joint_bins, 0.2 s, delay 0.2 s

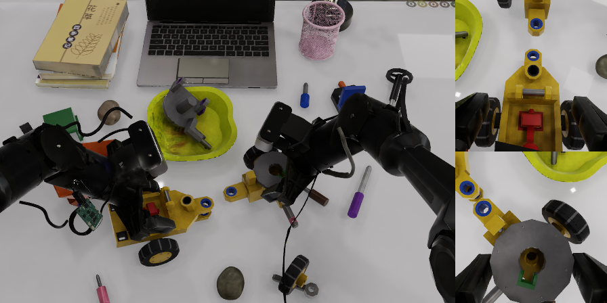R joints 9 110 -79 31 46 -68, 406 -129 74, 19 43 -88, 90 -43 -1, 74. L joints -21 107 -72 -36 47 71, 348 67 95, 18 -52 -84, -94 -33 0, 79. Camera 6 -37 726, 56 -1 -83, -1 -100 0

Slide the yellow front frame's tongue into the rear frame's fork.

128 128 128 128 128 128 92 126 130 128 126 125 129 226
